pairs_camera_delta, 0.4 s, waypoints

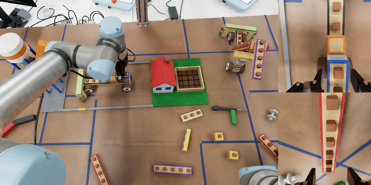R 565 227 706, -27 -10 96, -84 51 -18, 51. L -79 -77 846, 2 41 91, -3 -91 41, 48. Camera 828, -5 -41 -91

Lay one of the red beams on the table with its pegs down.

R: position x=-3 y=-1 z=+17 grip=+1 | L: position x=-1 y=-11 z=-24
